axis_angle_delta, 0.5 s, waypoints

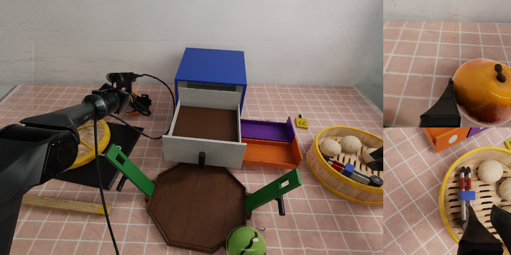R 348 -396 108, 39 31 -87, 77 -62 13, 27. L 657 225 37, 77 3 -64, 3 -100 0, 73. Camera 15 33 510, 74 -1 -67, -1 -100 1

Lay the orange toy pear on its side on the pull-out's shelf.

right position: 0.0 0.0 0.0; rotation: -0.78 0.02 -0.63 0.1; gripper: 2.7
left position: -0.3 0.1 3.6; rotation: 0.07 1.00 0.00 0.6; gripper: 6.4
